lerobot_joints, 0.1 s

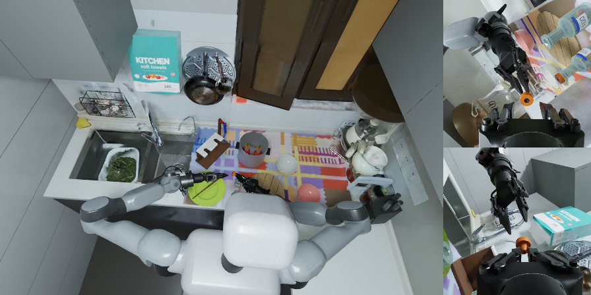R joints 9 36 -98 99 -16 15 57, 449 -15 208, 48 86 18, 23 -32 92, 13. L joints -2 -21 67 -106 69 -8 -31, 438 49 219, 29 -94 -16, 51 30 -81, 45. Camera -89 42 1349, 52 3 -85, 9 -100 2
{"right_j1.pos": 8.9, "right_j2.pos": 35.5, "right_j3.pos": -98.3, "right_j4.pos": 99.5, "right_j5.pos": -15.6, "right_j6.pos": 15.3, "right_j7.pos": 57.1, "right_grip.pos": 15, "left_j1.pos": -2.5, "left_j2.pos": -21.4, "left_j3.pos": 66.5, "left_j4.pos": -106.5, "left_j5.pos": 69.2, "left_j6.pos": -8.1, "left_j7.pos": -31.1, "left_grip.pos": 50}

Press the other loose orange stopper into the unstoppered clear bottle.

{"right_j1.pos": 8.9, "right_j2.pos": 35.6, "right_j3.pos": -98.3, "right_j4.pos": 99.5, "right_j5.pos": -15.6, "right_j6.pos": 15.4, "right_j7.pos": 57.0, "right_grip.pos": 0, "left_j1.pos": -2.5, "left_j2.pos": -22.3, "left_j3.pos": 66.5, "left_j4.pos": -106.3, "left_j5.pos": 69.0, "left_j6.pos": -7.9, "left_j7.pos": -30.3, "left_grip.pos": 52}
